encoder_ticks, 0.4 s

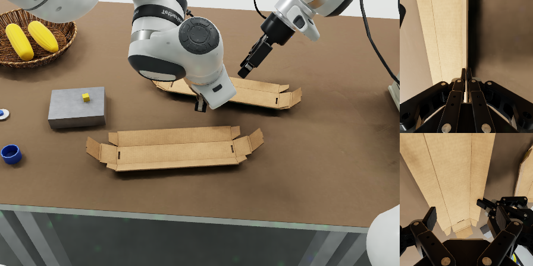R joints 0 24 11 -106 38 112 99, 546 -129 72, -28 56 -78, -89 16 43, 87. L joints -14 22 -32 -120 66 151 5, 497 -42 27, 48 -9 -87, -86 14 -49, 5. Camera -246 -17 721, 66 -1 -75, 3 -100 4
2052,2318,2174,842,2477,3327,3177,87,1885,2301,1685,682,2795,3765,2102,5

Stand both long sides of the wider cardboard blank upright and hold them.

2057,2346,2178,869,2456,3316,3166,88,1957,2376,1573,807,2476,3575,2392,0
